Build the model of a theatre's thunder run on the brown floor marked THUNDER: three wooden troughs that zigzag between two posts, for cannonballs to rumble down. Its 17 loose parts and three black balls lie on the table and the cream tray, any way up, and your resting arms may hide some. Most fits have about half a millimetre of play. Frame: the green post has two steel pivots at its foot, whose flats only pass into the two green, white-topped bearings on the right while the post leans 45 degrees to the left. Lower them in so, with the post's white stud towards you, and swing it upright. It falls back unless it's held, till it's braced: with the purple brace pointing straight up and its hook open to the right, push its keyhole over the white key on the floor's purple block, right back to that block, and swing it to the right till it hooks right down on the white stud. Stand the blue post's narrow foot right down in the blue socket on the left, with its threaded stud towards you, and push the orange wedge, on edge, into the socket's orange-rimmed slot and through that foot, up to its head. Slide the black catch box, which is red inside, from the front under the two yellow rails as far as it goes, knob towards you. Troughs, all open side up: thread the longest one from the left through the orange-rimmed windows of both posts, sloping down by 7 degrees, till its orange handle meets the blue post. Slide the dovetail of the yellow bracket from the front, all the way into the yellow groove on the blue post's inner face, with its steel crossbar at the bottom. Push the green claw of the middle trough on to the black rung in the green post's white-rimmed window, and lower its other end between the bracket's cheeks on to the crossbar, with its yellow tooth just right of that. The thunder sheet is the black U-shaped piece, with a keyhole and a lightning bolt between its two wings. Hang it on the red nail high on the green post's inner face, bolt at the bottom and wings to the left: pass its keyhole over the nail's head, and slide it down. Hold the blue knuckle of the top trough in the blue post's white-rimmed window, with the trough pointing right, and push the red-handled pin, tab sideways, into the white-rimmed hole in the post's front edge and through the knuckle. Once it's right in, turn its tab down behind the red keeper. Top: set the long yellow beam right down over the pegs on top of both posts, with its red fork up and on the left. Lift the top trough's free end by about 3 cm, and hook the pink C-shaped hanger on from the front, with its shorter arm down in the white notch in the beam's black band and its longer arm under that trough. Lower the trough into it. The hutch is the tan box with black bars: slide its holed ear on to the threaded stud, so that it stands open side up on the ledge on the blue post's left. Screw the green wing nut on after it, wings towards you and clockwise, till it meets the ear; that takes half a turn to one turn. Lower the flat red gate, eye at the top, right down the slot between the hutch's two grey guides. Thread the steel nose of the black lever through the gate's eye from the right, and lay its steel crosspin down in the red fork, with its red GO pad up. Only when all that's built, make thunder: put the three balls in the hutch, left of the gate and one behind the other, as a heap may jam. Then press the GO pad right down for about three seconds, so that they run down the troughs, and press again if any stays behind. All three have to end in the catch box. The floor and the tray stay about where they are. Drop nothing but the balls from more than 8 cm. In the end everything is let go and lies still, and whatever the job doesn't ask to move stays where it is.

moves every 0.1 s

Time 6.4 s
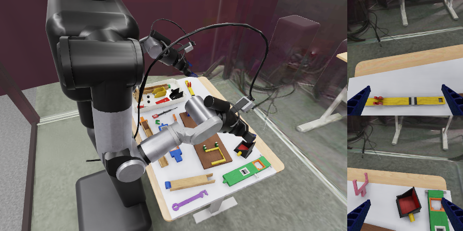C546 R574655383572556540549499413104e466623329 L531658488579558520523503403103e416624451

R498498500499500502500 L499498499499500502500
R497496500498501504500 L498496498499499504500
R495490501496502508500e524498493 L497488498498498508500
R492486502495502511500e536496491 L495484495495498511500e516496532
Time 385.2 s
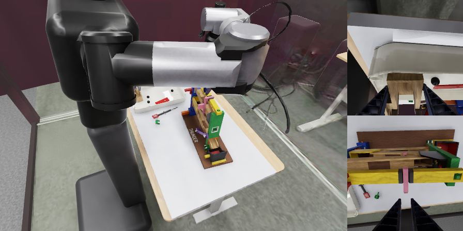C546 R533633409499600500525501403016e536556347 L443695485529581450587500549052e405578506

hold
hold
L500500500500499501460
L500500500500499501460
L500500500500500500460
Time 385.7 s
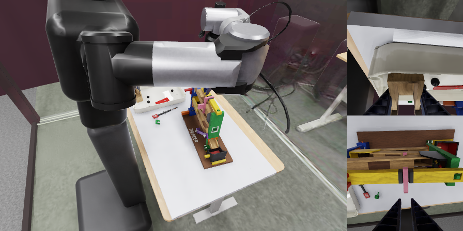C546 R533633409499600500525501403016e536556347 L444695485529582450587500550038e406578506

L499500501501500500462
L499500501501500500462
L499500501500500500462
hold
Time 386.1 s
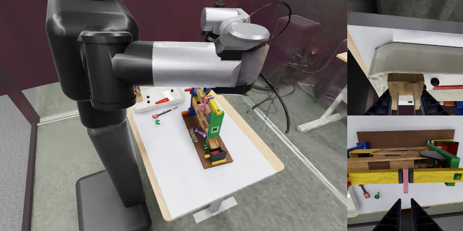C546 R533633409499600500525501403016e536556347 L443695485529582450587500550038e405578506

hold
hold
hold
R499498505502500502500 L500496500
R498495510504501503500 L500493500
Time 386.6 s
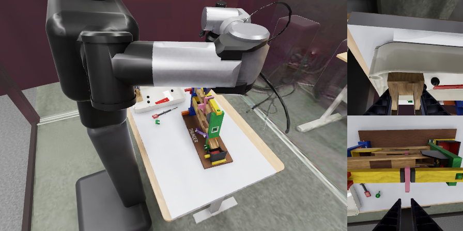C546 R533633411498600502525503403016e536556347 L443694485529582450587500550038e405577506

R497489521507503506500 L500486501
R495484529510504510500 L501481500
R497489521507503507500 L501486500
R497490521507503507500 L506485498500501500490
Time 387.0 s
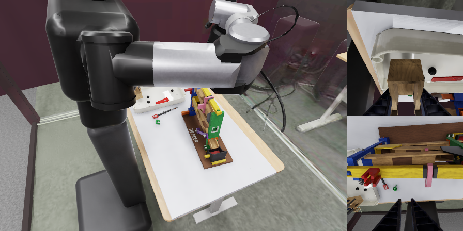C546 R531628420488598513521515403016e536556348 L444689485528582450587500550038e405571508

R493486528509503510500 L511481498
R496486527508503509500 L513481499501501500490
R497488524507503508500 L519482496502501500490
R496487524508503508500 L526480495503502500490
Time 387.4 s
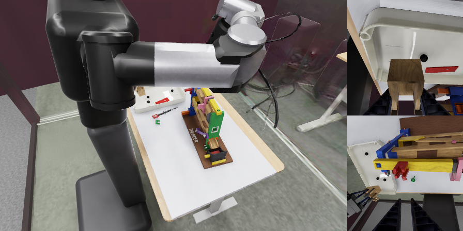C546 R529622430477594525515529405016e536558351 L450682484527583452587500549038e407564510

R496488522507503508500 L528480495502503500490
R497493515505502506500 L527481495502503500490
R498495510503501504500 L529481496503502501490
R499496508503501503500 L531481496503502500490
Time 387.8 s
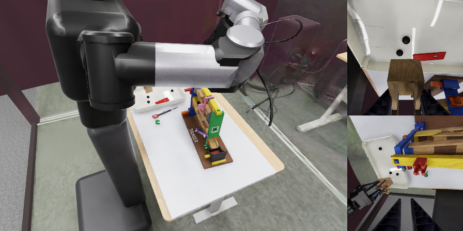C546 R528619436471590532510536407016e535559353 L462674483525585454588499547038e412558511

R499497505e499506502 L532481495503503500490
R500499502 L531481495503503501490
L532480495503503500490
L531480494503503500490
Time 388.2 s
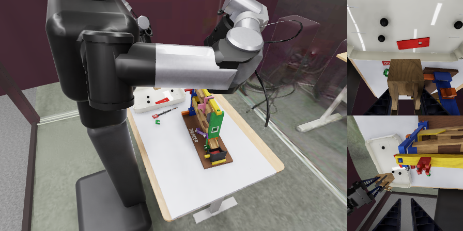C546 R528619437470590533510537408016e535561354 L474667481522588458590499544038e417555512

L531481493503504501490
L531481493503504500490
L531482491503504500490
L531483490504504501490
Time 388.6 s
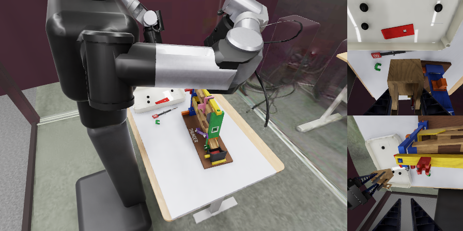C546 R528619437470589533510537408016e535561354 L486660479519590461592498540038e423554513

L532483489503504501490
L531483488503504501490
L532484488504504501490
L532485487504504501490
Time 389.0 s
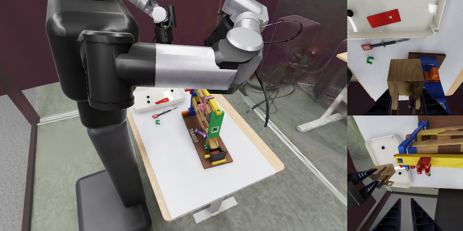C546 R528619437470589533510537408016e535561354 L498654474514593465594499535038e433556513

L532487486505504501490
L532488484505504501490e529511495
L529489483504504501490e528510494
L518492490
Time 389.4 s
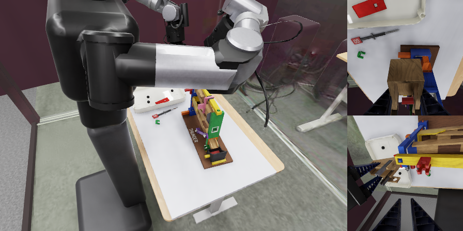C546 R528619437470589533510537408016e535561354 L509650467511595470595499530038e444560510

L514495492502502500490
L513497491502501501490
L514496488502502501490
L511497492
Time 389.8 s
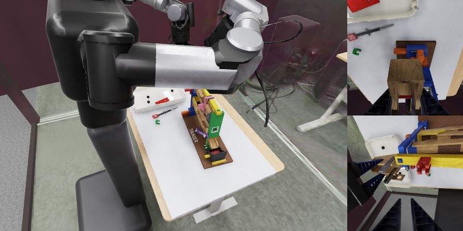C546 R528619437470589533510537408016e535561354 L514649464509596472596499528038e450561509

L509497493502501500490
L507498495
L504499497
L503500498501501501490
